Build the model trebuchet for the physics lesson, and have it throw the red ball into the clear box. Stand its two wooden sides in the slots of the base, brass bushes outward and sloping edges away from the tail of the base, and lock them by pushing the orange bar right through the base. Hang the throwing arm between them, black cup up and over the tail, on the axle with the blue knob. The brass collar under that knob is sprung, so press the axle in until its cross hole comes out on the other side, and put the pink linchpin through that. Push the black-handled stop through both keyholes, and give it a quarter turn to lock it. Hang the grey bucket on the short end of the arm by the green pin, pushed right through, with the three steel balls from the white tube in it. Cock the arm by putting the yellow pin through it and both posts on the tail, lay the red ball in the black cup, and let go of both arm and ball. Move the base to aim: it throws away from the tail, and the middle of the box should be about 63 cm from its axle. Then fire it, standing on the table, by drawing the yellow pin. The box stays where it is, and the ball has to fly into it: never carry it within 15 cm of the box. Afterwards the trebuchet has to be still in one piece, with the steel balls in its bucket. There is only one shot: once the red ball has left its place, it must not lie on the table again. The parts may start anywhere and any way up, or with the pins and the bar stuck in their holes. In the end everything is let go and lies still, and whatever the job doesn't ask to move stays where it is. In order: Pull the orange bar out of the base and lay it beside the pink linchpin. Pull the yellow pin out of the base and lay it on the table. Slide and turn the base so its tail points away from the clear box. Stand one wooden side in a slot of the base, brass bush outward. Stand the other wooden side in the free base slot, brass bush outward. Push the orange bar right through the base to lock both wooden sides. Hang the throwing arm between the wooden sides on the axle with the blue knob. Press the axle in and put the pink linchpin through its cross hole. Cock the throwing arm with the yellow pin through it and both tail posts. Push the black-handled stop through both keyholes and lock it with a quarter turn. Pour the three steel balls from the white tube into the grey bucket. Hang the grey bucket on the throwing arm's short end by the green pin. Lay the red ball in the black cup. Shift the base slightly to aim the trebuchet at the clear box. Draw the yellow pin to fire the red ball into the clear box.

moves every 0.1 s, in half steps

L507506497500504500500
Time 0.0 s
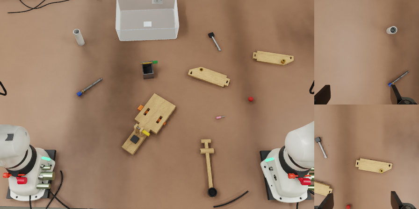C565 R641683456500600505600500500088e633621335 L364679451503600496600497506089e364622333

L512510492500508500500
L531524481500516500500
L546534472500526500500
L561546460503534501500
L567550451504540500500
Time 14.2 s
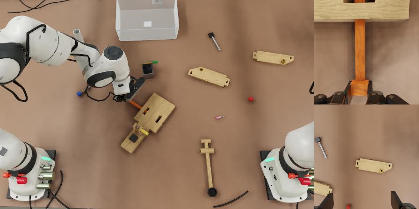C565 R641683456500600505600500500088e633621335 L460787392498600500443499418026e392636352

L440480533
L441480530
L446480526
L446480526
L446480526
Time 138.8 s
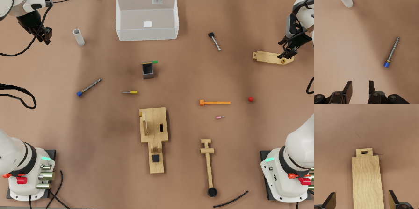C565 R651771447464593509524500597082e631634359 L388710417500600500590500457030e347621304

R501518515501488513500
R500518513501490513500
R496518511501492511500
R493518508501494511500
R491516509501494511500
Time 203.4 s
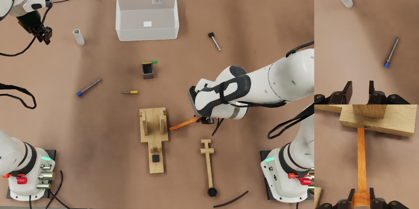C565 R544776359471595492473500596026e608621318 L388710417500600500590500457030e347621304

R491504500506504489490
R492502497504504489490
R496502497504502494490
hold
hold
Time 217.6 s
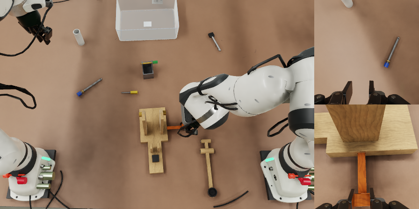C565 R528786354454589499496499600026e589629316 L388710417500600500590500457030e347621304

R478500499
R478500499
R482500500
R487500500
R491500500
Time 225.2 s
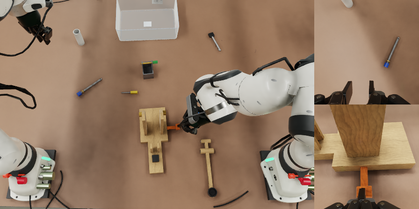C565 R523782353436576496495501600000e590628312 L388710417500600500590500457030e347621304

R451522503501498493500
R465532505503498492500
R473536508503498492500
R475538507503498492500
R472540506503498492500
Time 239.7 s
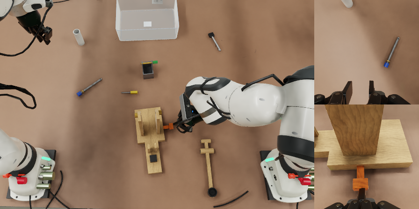C565 R520784356439579496491498600000e584632304 L388710417500600500590500457030e347621304

R522516499494494501500
R512522492494494501500
R500520491495494503500
R496518491496494502500
R489516492
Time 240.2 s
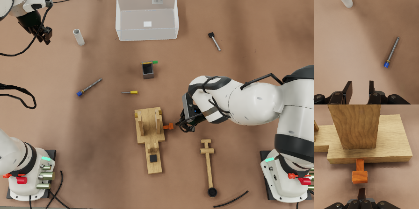C565 R522785356439579495490499599000e583633304 L388710417500600500590500457030e347621304

R483514492
R479512492
R474510492
R476514491
R478518491
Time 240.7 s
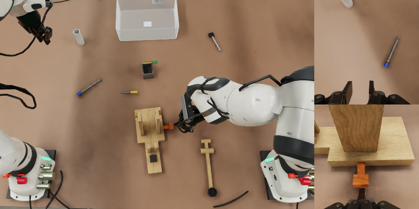C565 R520785355438578494488498599000e583633304 L388710417500600500590500457030e347621304

R481520491
R482520491
R483512497
R483506501
R483504501
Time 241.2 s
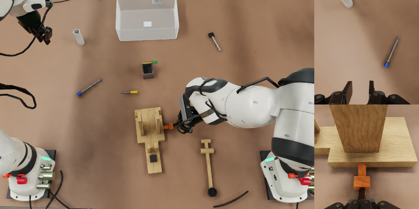C565 R519786355438579494487498599000e582634303 L388710417500600500590500457030e347621304

R483504501
R486510498
R488516497
R487518495495502498500
R486516493495502498500
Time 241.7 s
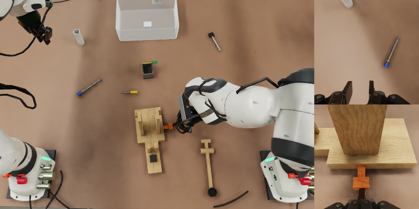C565 R518786355438579494488498599000e581634303 L388710417500600500590500457030e347621304

R483512492496502500500
R482508495
R485508496
R485508496
R488510497
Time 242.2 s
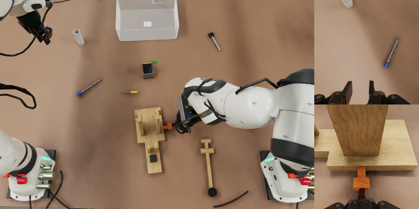C565 R518786355438578494487498599000e581635303 L388710417500600500590500457030e347621304

R489510496495502498500
R489510496495502498500
R489510496
R491510495
R496510495
R499508498
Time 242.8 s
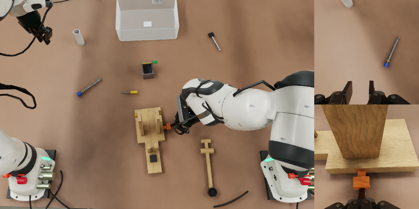C565 R516786355438579494489499599000e580636303 L388710417500600500590500457030e347621304

hold
hold
hold
R499496498
R499496498
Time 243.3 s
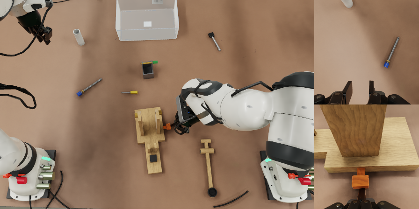C565 R516787355439579493488500599000e579636303 L388710417500600500590500457030e347621304

R499496498
R499496498
R499496498
R499496498
R501496497
R496494495
R491494495
R484494494
R481494493
R487496495
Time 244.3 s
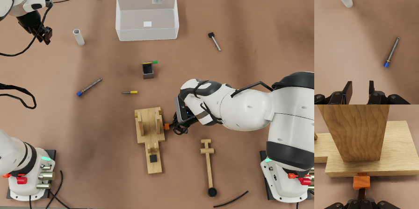C565 R514787354438578492488501599000e579637302 L388710417500600500590500457030e347621304

R488500497
R488502499
R489504501
R487504501
R491506504
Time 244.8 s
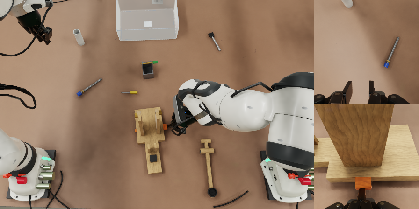C565 R512786353438578491488501599000e579637302 L388710417500600500590500457030e347621304

R488506503
R488506503
R488506503
R488506503
R488506503
R488506503
R488506503
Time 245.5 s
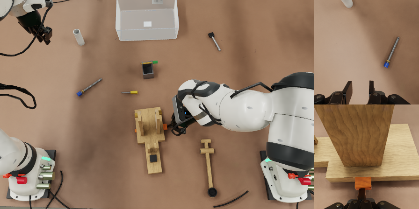C565 R512786353438578492488501599000e579637302 L388710417500600500590500457030e347621304

R488504503
R488504503
R488504503
R488504503
R488504503
R488504503
R488504503
R493498503502500499534
R497494504502500499534
R506480504502500499531
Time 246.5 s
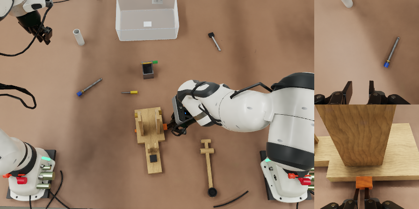C565 R512787353439579491487501599016e579636302 L388710417500600500590500457030e347621304

R517466508501502502522
R529444500497504499513
R542428491492506497500
R552416465483508492500
R557412442474510488500
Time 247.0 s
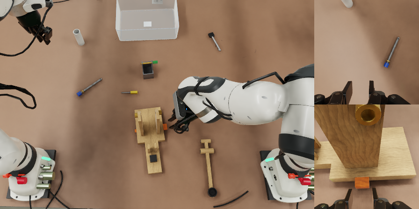C565 R514780355441580491489503599034e585632305 L388710417500600500590500457030e347621304

R555414419466514483500
R552418405460516481500
R553426397458518476500
R556434394459520473500
R560444397461522470500
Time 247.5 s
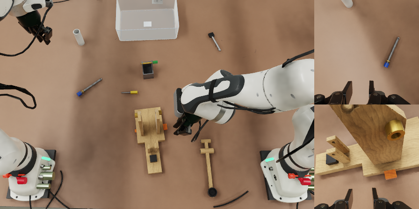C565 R519766341454585477502527596034e607621313 L388710417500600500590500457030e347621304

R562452396462524467500
R563464400466524465500
R566474400470524463500
R568486406472526460500
R572494409473526457500
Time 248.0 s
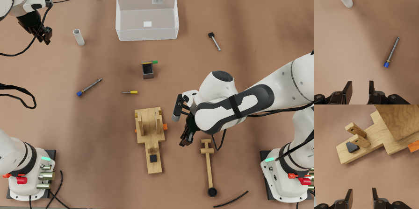C565 R525759326469590468524540588034e622618319 L388710417500600500590500457030e347621304

R577502415477526456500
R577506420481526454500
R580508425486528451500
R581508429492528451500
R582508435497530451500
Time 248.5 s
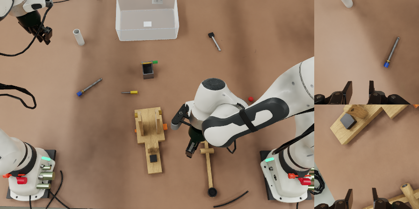C565 R534758314488593466550535579034e625617318 L388710417500600500590500457030e347621304

R582506439501530451500
R583506446506532455500
R581506451510532456500
R581506455516534459500
R581506460520534462500
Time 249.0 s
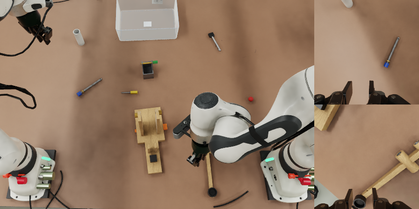C565 R542759306505597475572514569034e627617316 L388710417500600500590500457030e347621304

R580506467524534467500
R578504472526536470500
R574504479528536476500
R571504482530536479500
R569508487533538485500
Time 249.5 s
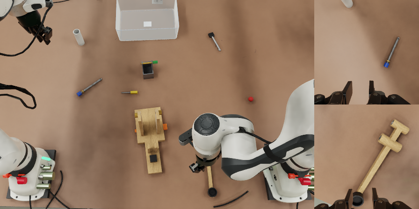C565 R548759301514599492586492551034e630616312 L388710417500600500590500457030e347621304

R566512491534538488500
R561520493535538495500
R556526498535538499500
R550536499534536506500
R542544500533536513500
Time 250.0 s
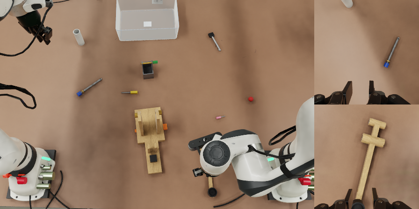C565 R551761299512599512595485526034e632616309 L388710417500600500590500457030e347621304

R538538502520526510500
R535540504517522512500
R529538506514520511500
R528540507514520511500
R529536506510516506500
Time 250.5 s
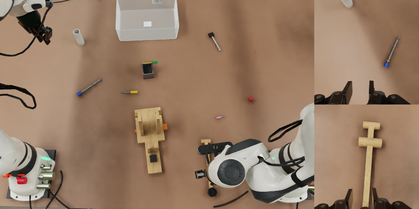C565 R552765298503597522599494511034e632616306 L388710417500600500590500457030e347621304

R529538504509514505500
R527538505507514506500
R527538505508514507500
R527536505507512506500
R529534504506510504500
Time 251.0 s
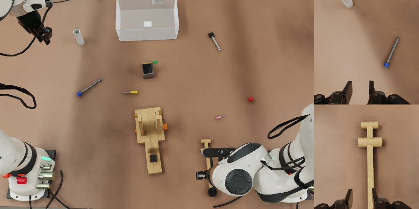C565 R551768298498596527600502503034e630616304 L388710417500600500590500457030e347621304

R529528506502506499500
R528524507
R528522509
R528520509
R528520509
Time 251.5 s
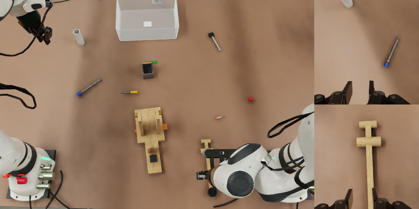C565 R552769298497596528600502501034e629616304 L388710417500600500590500457030e347621304

R525518506
R518512505
R508506503
hold
hold
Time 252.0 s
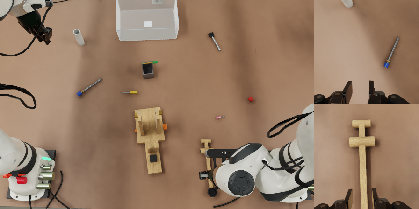C565 R555771298499596528600500501034e628617304 L388710417500600500590500457030e347621304

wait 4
L497504504e497500499
L486516513505498502500e498500501
L472532524509498505500e496500506
L454554539515498508500e496500511
L441576548519500513500e494500516
L435592550524502513500e494500520
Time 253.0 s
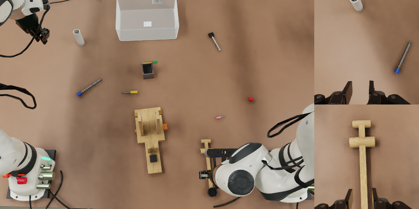C565 R555771298499596528600501501034e628617304 L381717423497600507590506457030e346621305

L438604547526504512500e493500523
L445610539527508511500e492500526
L457614527528512507500e490500527
L476614509528516502500e490502527
L498612490527522496500e492502526
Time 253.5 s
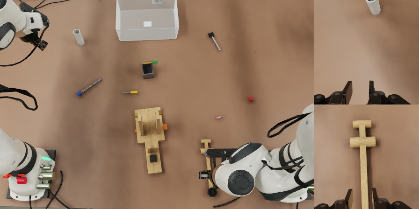C565 R555771298499596528600501501034e628617304 L370735430492597523586518453030e345621310

L520606468524526491500e491502524
L543598446521528484500e491502524
L565588427518530478500e493502523
L582574411515530471500e492502521
L593558397511530466500e494502520
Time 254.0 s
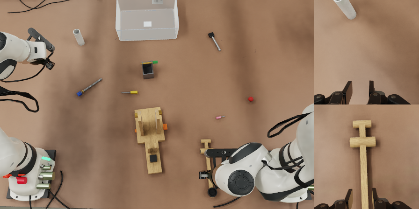C565 R555771298499596528600501501033e628617304 L378754420508592537576518438030e344621315

L598540388507528463500e497502517
L597524386504524463500e498502514
L591510393503522463500e497502512
L581500404500516467500e499502512
L564496425499512474500e502500510
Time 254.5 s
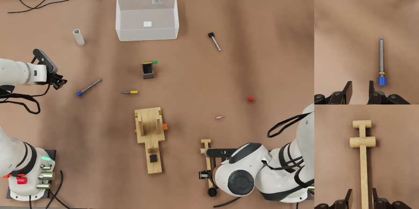C565 R555771298499596528600501501033e628617304 L394758401534587537567505426030e343622317

L546494447500506480500e503500507
L528496469499502487500e505500506
L514498482498500492500
L506498490
L506498495
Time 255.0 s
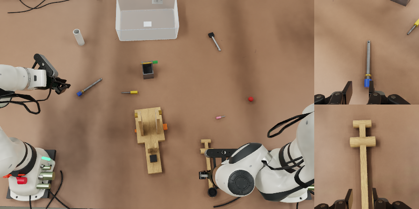C565 R555771298499596528600501501033e628617304 L398758396539585536566501425030e343622318

L506498495
L506498495
L506498495
L505500496
hold
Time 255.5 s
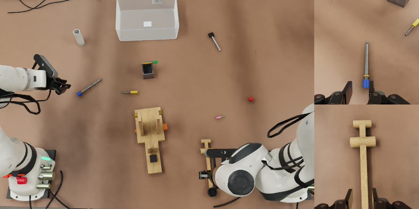C565 R555771298499596528600501501033e628617304 L398758395540584536566500425030e343622318

hold
hold
hold
L501508502500500500506
L501516502501502502506
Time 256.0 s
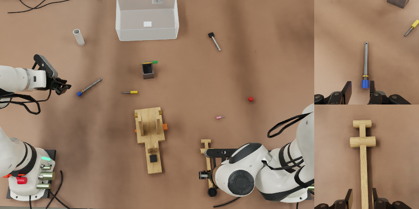C565 R555771298499596528600501501033e628617304 L399758395541584536566499425034e346622320

L501538502
L497554504
L494560501499502507500
L488562499497502512500
L483546506501502506500
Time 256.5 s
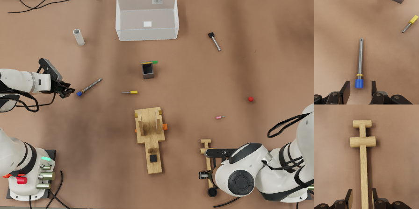C565 R555771298499596528600501501033e628617304 L401764393541585533566497425036e361622333

L480534514503500505500e498514547
L478520519509500500500e471512532
L479518521511500499500e455512532
L480520518511500499500e449514533
L482522517504502500500e448516535
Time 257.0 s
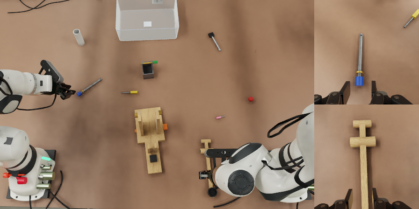C565 R555771298499596528600501501033e628617304 L400768394541586532565497424036e361623338

L484520514e456514529
L486516513e466512522
L487512510
L487508510
L488504512504500505500
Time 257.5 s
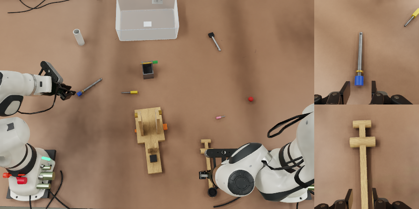C565 R555771298499596528600501501033e628617304 L400770394543585531565495424036e356625342

L488502512504500505500
L486502513506500504500
L489502510504500505500
L491502504
L495502498
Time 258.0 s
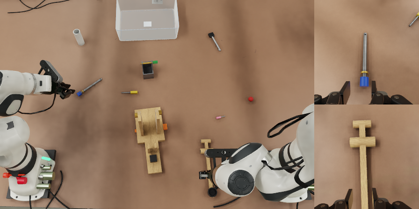C565 R555771298499596528600501501033e628617304 L399770396541585533565498424036e355625342

L498502496
L500502496
L500502496
L500500496
hold
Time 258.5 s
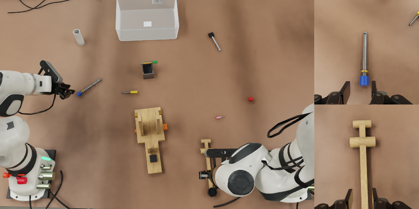C565 R555771298499596528600501501033e628617304 L399770396541585533565498424036e355625342

hold
hold
hold
L501498497e499500498
L507500492496500497500e496500500
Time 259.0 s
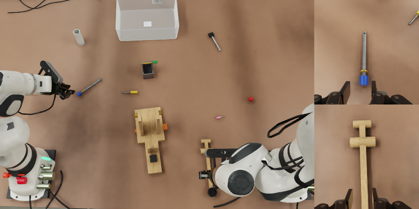C565 R555771298499596528600501501033e628617304 L399771395541585533565498424036e355625342

L514504482493502494500e490502502
L524508471488504493500e483504506
L533510462482504491500e473508508
L539512455477504489500e462510509
L540510453476504487500e452512511
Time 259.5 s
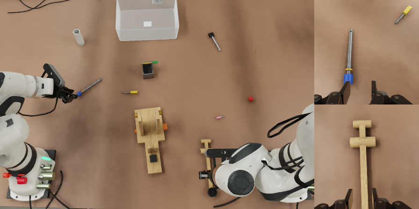C565 R555771298499596528600501501033e628617304 L404771388545586525562490422036e353626342

L541506456476504487500e443514511
L540500463479504488500e435516508
L539492471481506487500e428518501
L534484479486504489500e422518495
L526478494491504491500e418518486
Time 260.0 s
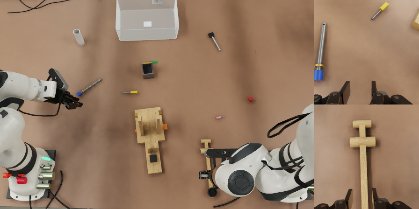C565 R555771298499596528600501501033e628617304 L410772378550585513558477422036e346627341

L517470508497502493500e417516473
L507466523502500495500e417516464
L494462543510496498500e420514452
L483458559516494501500e424512443
L472456566521492503500e431510433
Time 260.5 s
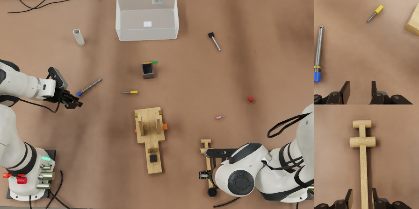C565 R555771298499596528600501501033e628617304 L411767378551585512557477421036e334628334

L463454577525490506500e440508429
L454454586528488509500e448508427
L450454586528486509500e457506427
L450454586528486509500e466506432
L452454580528486507500e474504439
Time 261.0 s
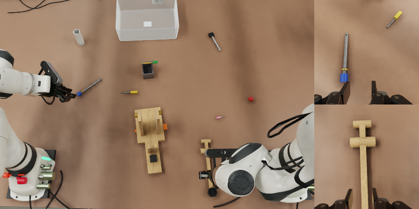C565 R555771298499596528600501501033e628617304 L403763387544586525562491422036e328628323

L459458572523488507500e481504451
L468464564520492504500e487502464
L477472550514494502500e493502475
L483476539512496501500
L488478535509496500500
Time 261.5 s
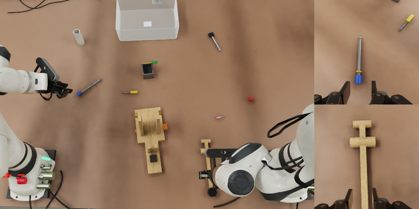C565 R555771298499596528600501501033e628617304 L400760391541585532565497424036e326629319

L489480534509496500500
L488480532509496500500
L488480532509496500500
L491482528506498499500
L494488520
